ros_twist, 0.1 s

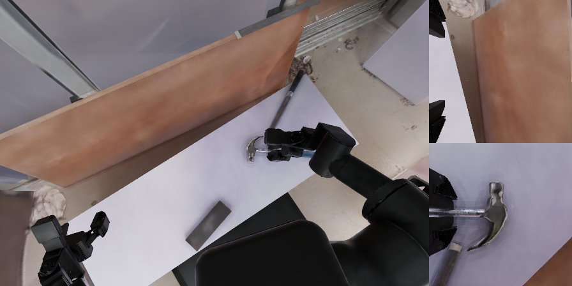R 253 -279 45, 20 30 -93, 79 -61 -2, 11. L 377 337 260, 56 -14 -81, -24 -97 0, 82. Camera 197 6 1148, 17 -11 -98, -54 -84 0

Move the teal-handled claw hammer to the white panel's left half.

right_twist: {linear: {x: 0.042, y: 0.168, z: 0.158}, angular: {x: 0.04, y: 0.01, z: 0.31}}
right_gripper: {position: 0.000}
left_twist: {linear: {x: 0.000, y: 0.000, z: 0.000}, angular: {x: 0.00, y: 0.00, z: 0.00}}
left_gripper: {position: 0.082}
